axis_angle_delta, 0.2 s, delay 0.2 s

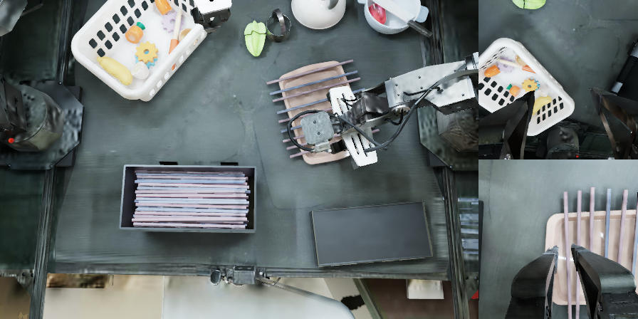R -57 -161 71, -11 34 -93, 96 29 -1, 12. L 116 65 280, 1 0 -100, -96 -27 -1, 61. Camera -250 -8 838, 21 3 -98, 1 -100 -3

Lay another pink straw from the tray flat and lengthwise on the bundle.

right position: 0.6 -1.2 -1.8; rotation: -0.77 -0.31 0.56 1.7; gripper: 1.2
left position: 0.0 0.0 0.0; gripper: 6.1
